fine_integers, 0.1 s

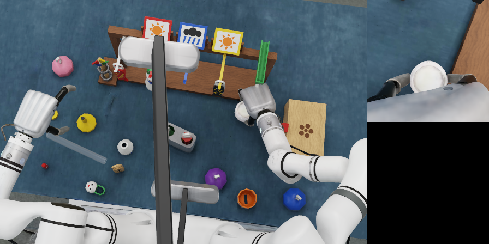R 399 -144 54, -8 25 -97, 96 28 0, 59, tips -3 84 136, -15 134 153, -14 79 81, -30 80 71, -46 83 61. L 297 327 239, 34 -59 -74, 87 -11 48, 95, tips 5 65 144, 15 153 149, 18 80 81, 34 81 71, 54 79 71. Camera -4 -1 1354, 26 3 -97, 11 -99 0
39906,-14387,5384,-17544,-23343,-2284,5883,-347,8391,13641,-1456,13375,15334,-1393,7924,8085,-3039,7980,7074,-4589,8304,6115,29700,32678,23911,19188,14449,-1179,9500,460,6496,14354,1512,15288,14898,1792,7976,8149,3352,8080,7058,5437,7913,7075

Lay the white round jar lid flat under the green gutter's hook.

40020,-14434,4224,-17455,-23184,-2226,1380,-347,8384,13646,-1458,13364,15334,-1393,7925,8085,-3039,7980,7074,-4590,8304,6115,29700,32678,23911,19188,14449,-1179,9500,460,6496,14354,1512,15288,14898,1792,7976,8149,3352,8080,7058,5437,7912,7075
